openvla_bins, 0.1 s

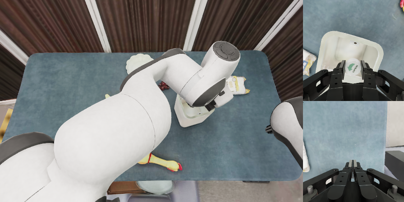R 420 99 621, 0 39 92, -6 92 -39, 1. L 187 4 735, 1 39 92, -85 49 -20, 29. Camera 872, -1 -39 -92

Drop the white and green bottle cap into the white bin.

128 128 128 128 128 128 1 130 128 129 128 128 128 1
